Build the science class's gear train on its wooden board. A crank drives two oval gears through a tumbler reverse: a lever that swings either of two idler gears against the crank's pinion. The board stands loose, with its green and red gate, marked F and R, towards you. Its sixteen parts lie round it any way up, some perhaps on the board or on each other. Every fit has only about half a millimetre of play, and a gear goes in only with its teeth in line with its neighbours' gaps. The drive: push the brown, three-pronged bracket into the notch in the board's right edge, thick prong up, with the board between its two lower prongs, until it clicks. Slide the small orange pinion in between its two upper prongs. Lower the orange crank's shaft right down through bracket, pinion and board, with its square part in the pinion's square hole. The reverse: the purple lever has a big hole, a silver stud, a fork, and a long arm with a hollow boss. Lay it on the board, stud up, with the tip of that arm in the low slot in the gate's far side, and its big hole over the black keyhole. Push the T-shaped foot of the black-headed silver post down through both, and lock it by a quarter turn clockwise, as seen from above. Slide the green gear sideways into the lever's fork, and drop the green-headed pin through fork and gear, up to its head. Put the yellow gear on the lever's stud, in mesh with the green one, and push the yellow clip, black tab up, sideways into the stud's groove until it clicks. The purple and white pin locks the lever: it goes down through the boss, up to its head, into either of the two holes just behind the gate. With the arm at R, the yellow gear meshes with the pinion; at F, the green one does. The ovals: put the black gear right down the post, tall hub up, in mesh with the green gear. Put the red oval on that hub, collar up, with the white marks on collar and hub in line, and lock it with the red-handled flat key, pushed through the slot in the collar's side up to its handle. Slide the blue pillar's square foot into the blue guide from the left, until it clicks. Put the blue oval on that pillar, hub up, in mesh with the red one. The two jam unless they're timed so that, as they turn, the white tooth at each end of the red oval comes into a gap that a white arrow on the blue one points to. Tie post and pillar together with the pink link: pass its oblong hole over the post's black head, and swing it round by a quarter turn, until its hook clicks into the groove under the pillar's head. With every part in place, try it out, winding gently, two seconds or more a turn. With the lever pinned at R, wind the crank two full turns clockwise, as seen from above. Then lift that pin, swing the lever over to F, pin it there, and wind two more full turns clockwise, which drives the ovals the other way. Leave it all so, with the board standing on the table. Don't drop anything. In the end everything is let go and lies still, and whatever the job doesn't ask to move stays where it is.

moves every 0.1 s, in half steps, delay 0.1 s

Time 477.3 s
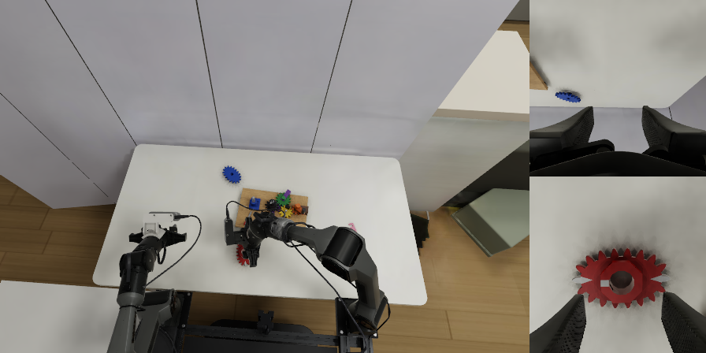C561 R484760322475597498486499599054 L421731332498575566400499498054

L494492509
L495492507
L497492506
L499494504
L499494504
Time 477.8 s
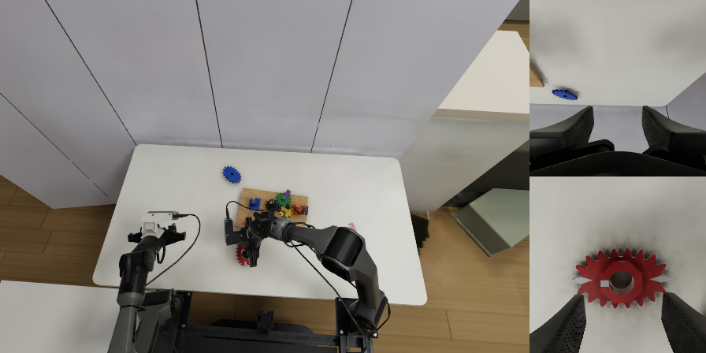C561 R484760322475597498486499599054 L420731332496574567400498496054

L500496502
hold
hold
hold
R498518498
R496532497
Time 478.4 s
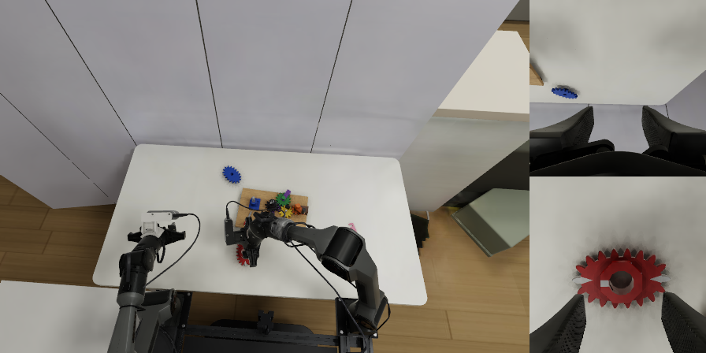C561 R484760322475597498486499599054 L420730333496574567400498496054

R495542495
R501542492
R504542490497500495500
R504540490495500495500
R503540492
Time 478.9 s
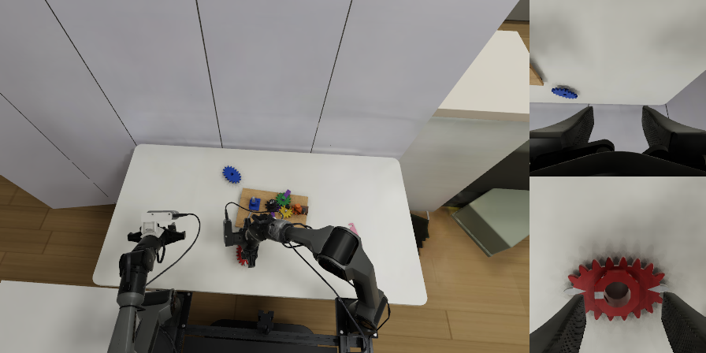C561 R483764322473596500486497599054 L420730333496574567400498496054

R503538492
R501534494
R501528494
R501528494
R501528494498500500500
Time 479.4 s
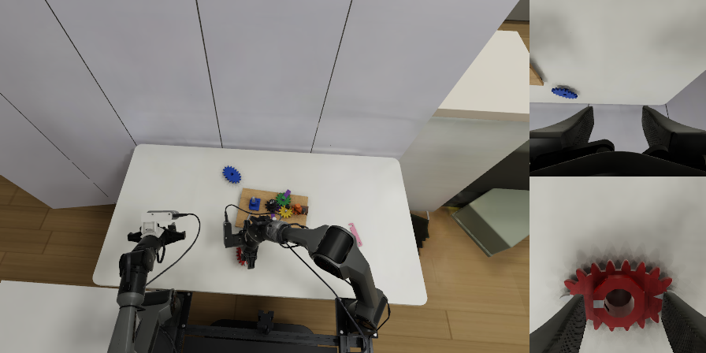C561 R482768322474597499486498599054 L420730333496574567400498496054

R501524494
R503522494
R508520491
R508520491
R508520489497500495460
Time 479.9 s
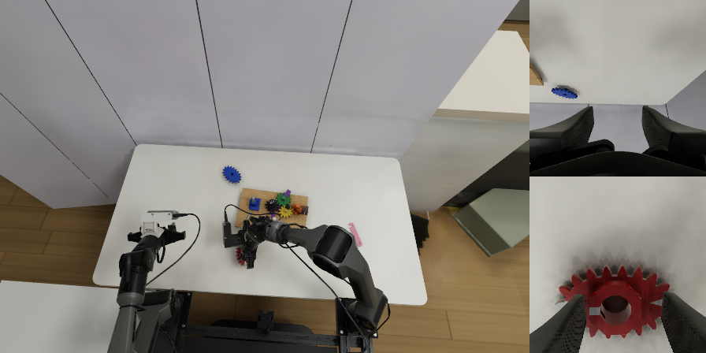C561 R481769323473596500487496599054 L420730333496574567400498496054

R508520489497500495460
R509518493496502497462
R511518498497502495481
R509514497497502495492
R511514498497500495493
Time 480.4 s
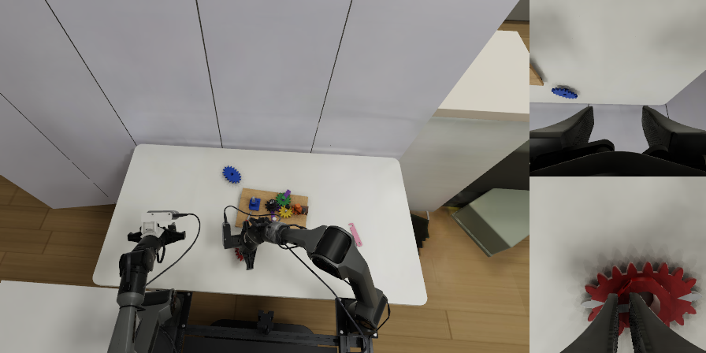C561 R481769322473596499486497599007 L420730333496574567400498496054

R511516498497500495494
R511514498497500495494
R509514495
R509514495
R509514495
R509514497
R509514497
R509514495
R509514495
R509514495
R504508499498500498540
R500500500500500500540
R500500500500500500536
R502498502500500500516
R502498502
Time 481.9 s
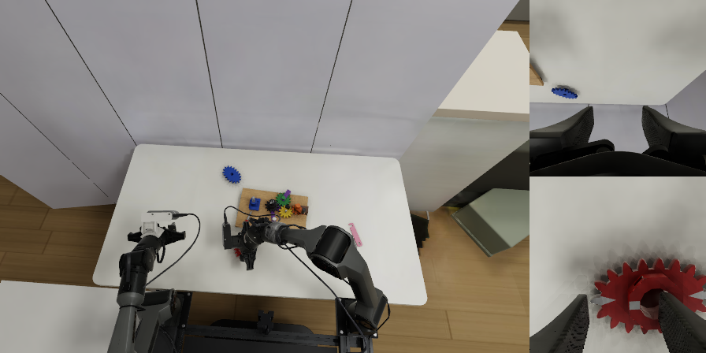C561 R481770321473596499486497599051 L420730333496574567400498496054

R502498502
R502498502
R502498502
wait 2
R500482502
R500466502
R503442517
R504418535498496500500
R499432540
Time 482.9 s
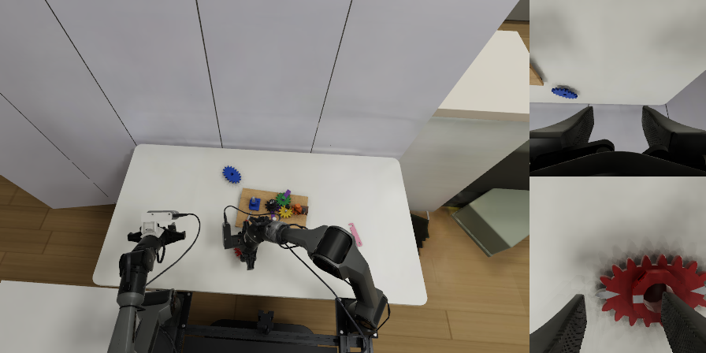C561 R482766322474597497486499599053 L420730333496574567400498496054

R498458534
R498480522
R496488511
R497490508
R497490506
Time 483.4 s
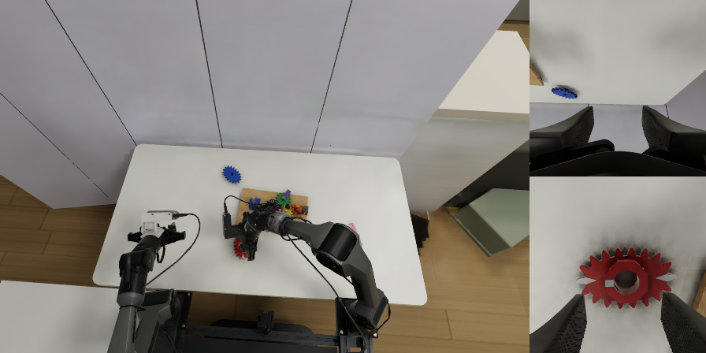C561 R482761327474597497485500599053 L420730333496574567400498496054

R495490503
R495490503
R495490505
R497492504
R500496502
hold
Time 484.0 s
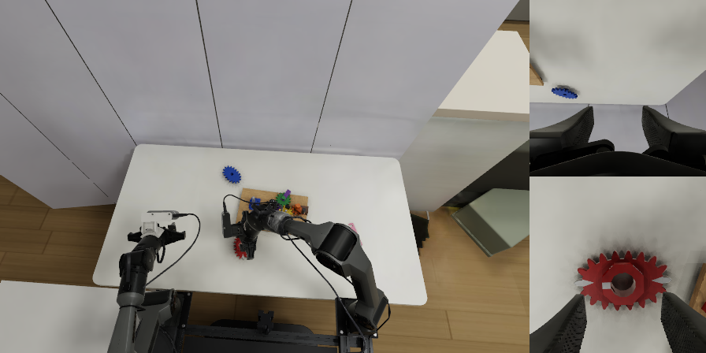C561 R481760327473596497485499599053 L420730333496574567400498496054

hold
R498516502500498498500
R496530501
R496540499
R498532500
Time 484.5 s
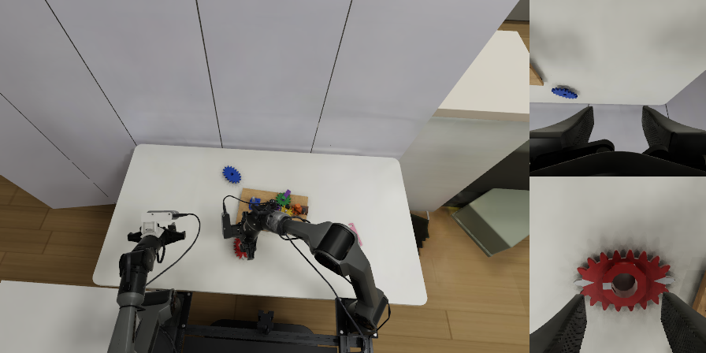C561 R482762327475597496484500599053 L420730333496574567400498496054

R493526503
R496526501
R496528499
R496526499
R496526497
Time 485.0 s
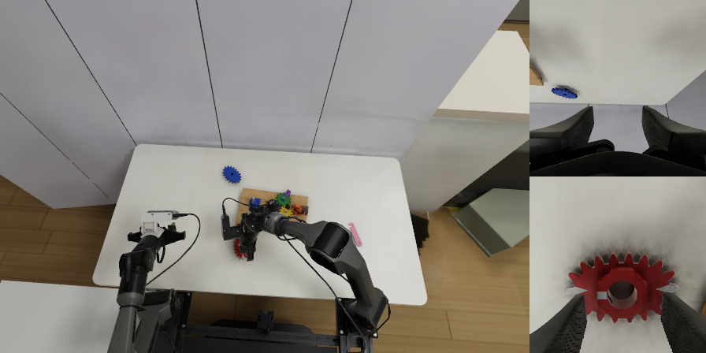C561 R481767328475597497483499599053 L420730333496574567400498496054

R496520497
R496520497
R496518497
R496514497
R496510497
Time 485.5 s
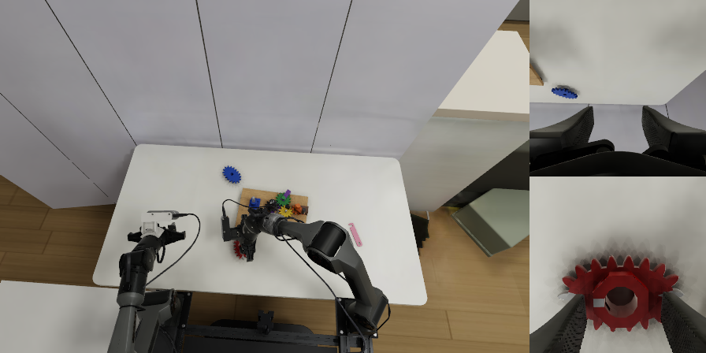C561 R481770328476597497483499599053 L420730333496574567400498496054

R496508497
R496506497
R498506498500500500460
R501506496500500500460
R501504496500500500462
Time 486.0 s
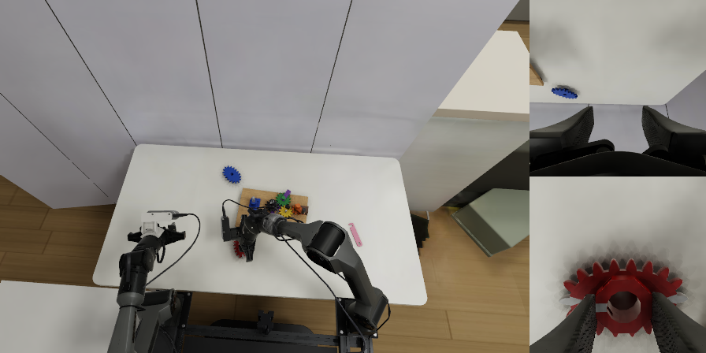C561 R480771328475597497484499599038 L420730333496574567400498496054

R501504496500500500463
R501502496500500500463
R500502498500500500463
R500502498
hold
R500502498
hold
R500502498
hold
R500502498
R500502498
R500478500
R500454502
R513424517500510502490
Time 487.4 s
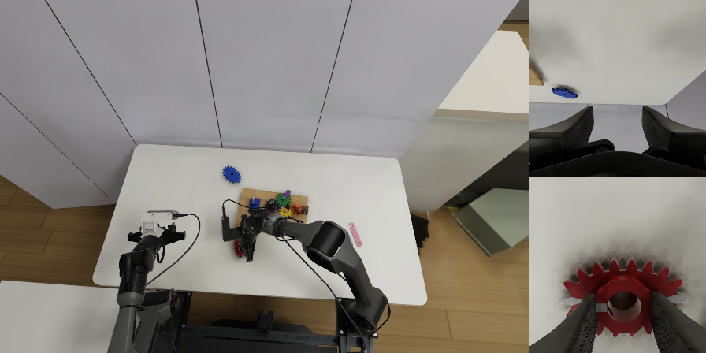C561 R480770328475597497484499599038 L420730333496574567400498496054

R524394535502522502490
R535396557504534503490
R545414571504542503490
R538440561502534502490
R540446562502534502490
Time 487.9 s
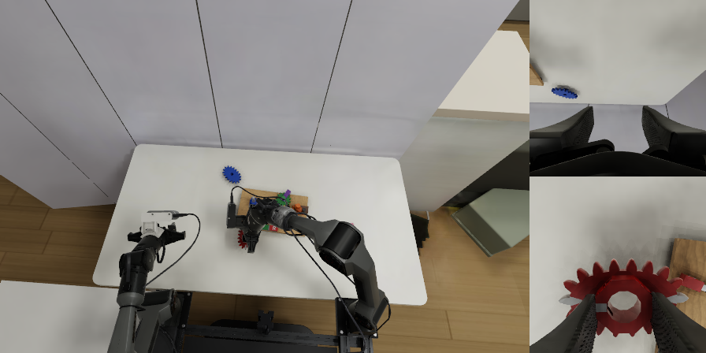C561 R485757334474597501501500600038 L420730333496574567400498496054

R544446564502538500490
R535450555504532501490
R540448560504536501490
R547448567504540503490
R537454555502532502490
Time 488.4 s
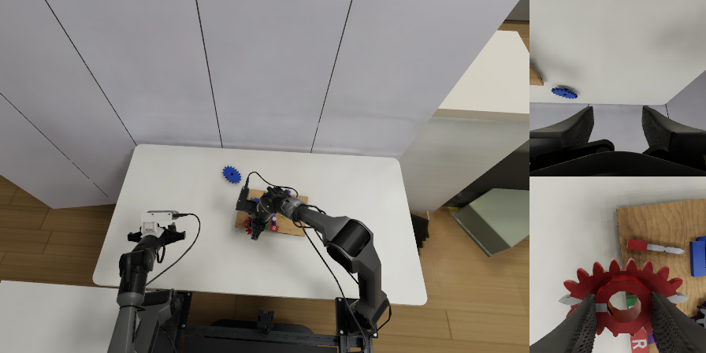C561 R492752344475597506524500597038 L420730333496574567400498496054

R542456560502536500490
R547458567502540500490
R538464553502530500490
R539464553504532501490
R539466553504532501490
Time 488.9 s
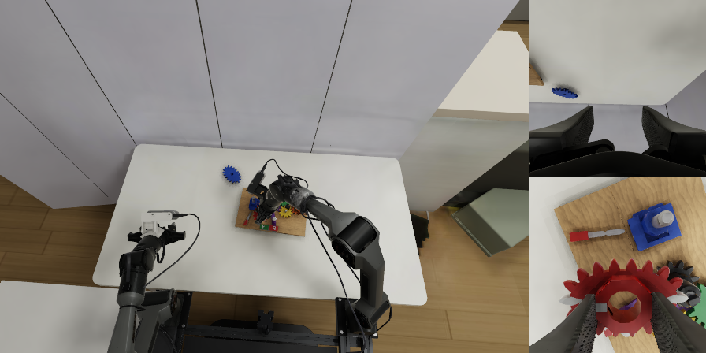C561 R500748354477597512547501588038 L420730333496574567400498496054

R539466553502532500490
R528470539502522500490
R526480535502518498490
R527490531500518498490
R525492529500518498490
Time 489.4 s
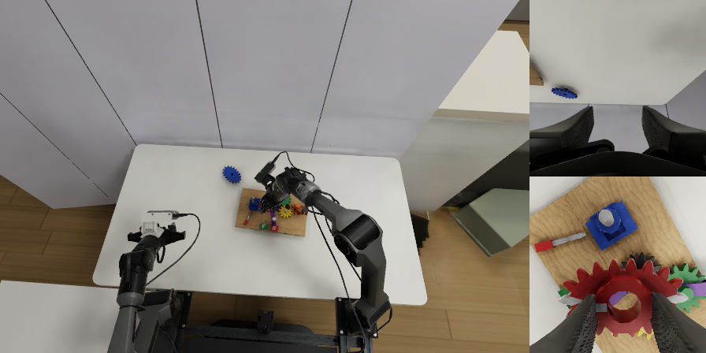C561 R505746361479597516561500579038 L420730333496574567400498496054

R524494526500516498490
R519496521503512496490
R513500517503506496490
R509502516
R508500514
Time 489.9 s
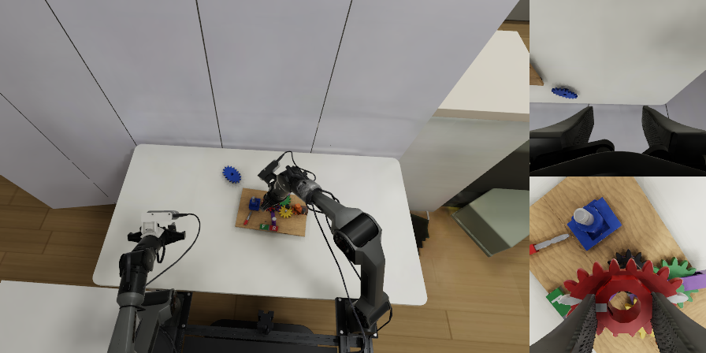C561 R507747363482597516567500575038 L420730333496574567400498496054

R506498515
R506500515504504501490
R508498514
R508496514
R508492512
